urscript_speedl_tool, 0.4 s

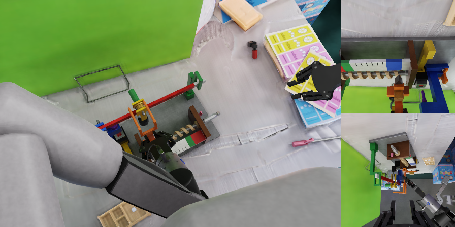R 290 656 293, -81 57 -11, 14 0 -99, 25. L -51 774 211, -32 71 63, -88 1 -47, 16. Camera 928, 0 94 34, 100 0 0

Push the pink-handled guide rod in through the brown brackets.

speedl(in_tool([0.000, 0.000, 0.000, 0.00, 0.00, 0.00]), a=5) # right
rq_move(165) # right
speedl(in_tool([-0.009, -0.010, 0.038, -0.01, -0.10, 0.02]), a=5) # left
rq_move(255) # left
